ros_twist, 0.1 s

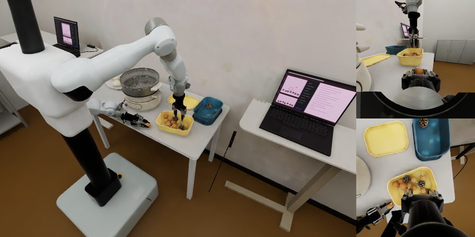R 481 -342 106, 0 0 -100, -11 -99 0, 53. L 372 -156 25, 33 -90 -30, -94 -35 0, 35. Camera -252 -836 913, 61 42 -68, 57 -82 0

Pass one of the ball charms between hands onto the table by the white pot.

right_twist: {linear: {x: 0.008, y: -0.019, z: -0.005}, angular: {x: 0.04, y: 0.00, z: -0.05}}
right_gripper: {position: 0.054}
left_twist: {linear: {x: 0.000, y: -0.003, z: -0.007}, angular: {x: 0.00, y: 0.00, z: 0.00}}
left_gripper: {position: 0.024}
